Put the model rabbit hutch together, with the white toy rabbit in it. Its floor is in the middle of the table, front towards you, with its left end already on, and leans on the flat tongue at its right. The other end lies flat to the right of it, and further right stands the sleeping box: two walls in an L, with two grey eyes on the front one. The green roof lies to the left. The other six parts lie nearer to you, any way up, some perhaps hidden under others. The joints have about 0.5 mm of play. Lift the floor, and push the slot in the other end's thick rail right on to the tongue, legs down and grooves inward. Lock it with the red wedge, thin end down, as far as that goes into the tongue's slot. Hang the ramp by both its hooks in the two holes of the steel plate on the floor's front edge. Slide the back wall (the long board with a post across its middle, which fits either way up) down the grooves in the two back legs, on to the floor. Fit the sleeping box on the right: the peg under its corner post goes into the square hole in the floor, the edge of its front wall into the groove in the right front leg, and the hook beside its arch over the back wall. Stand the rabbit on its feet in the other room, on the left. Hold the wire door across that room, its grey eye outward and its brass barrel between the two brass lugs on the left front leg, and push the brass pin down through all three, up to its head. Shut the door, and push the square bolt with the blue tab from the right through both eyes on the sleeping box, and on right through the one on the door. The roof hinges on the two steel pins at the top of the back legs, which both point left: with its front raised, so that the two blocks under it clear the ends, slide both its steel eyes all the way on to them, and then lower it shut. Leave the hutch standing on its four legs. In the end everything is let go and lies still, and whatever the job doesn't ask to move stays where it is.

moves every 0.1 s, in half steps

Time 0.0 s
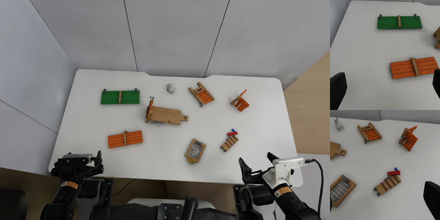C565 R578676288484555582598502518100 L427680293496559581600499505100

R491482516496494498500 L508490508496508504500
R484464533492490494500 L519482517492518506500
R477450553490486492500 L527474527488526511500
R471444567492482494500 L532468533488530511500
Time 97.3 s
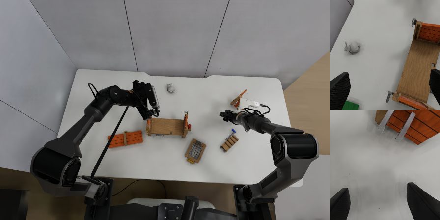C565 R584732350501589545597510479062 L488685349558576530530514406092

R531518438464536508500
R523514437462534508500
R517512435462532510500
R509508432463534512500
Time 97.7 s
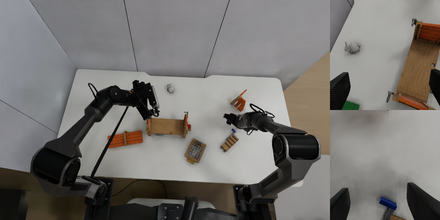C565 R589734342504596527591507460062 L488685349558576530530514406092

R501504430463534514500
R491500430461532518500
R485496431461532520500
R475490431461530522500
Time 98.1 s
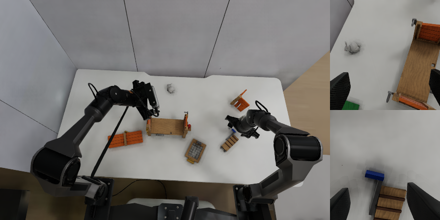C565 R588734331498600507580505441062 L488685349558576530530514406092

R469486431461528522500
R467482438463526522500
R467482447469522522500
R470482455475518519500
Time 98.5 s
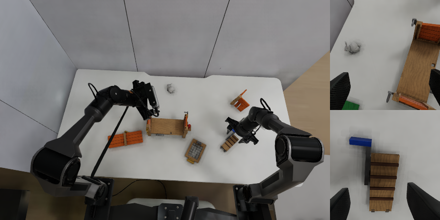C565 R583732323487599491572503430062 L488685349558576530530514406092

R476486467481512515500
R481496475484508511500
R483502479486506511500
R485508479486506509500
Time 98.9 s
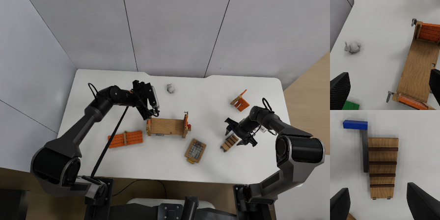C565 R581731320482598487568503427062 L488685349558576530530514406092

R485510477486506509500
R485514475484506509500
R483516471484504509500
R485514471484504509500
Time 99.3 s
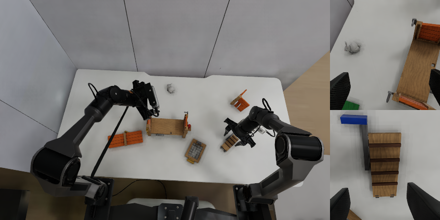C565 R579732320479597485566503425062 L488685349558576530530514406092

R489510475486502507500
R493508476488500507500
R493506478488500505500
R493506478488500505500
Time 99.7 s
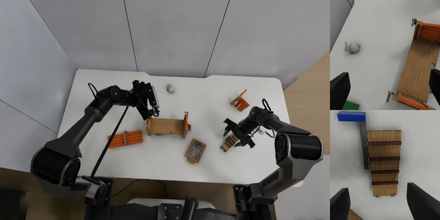C565 R578733319478596484565503424062 L488685349558576530530514406092

R493506478488500505500
R495504482490500504500
R497502488
R500502492
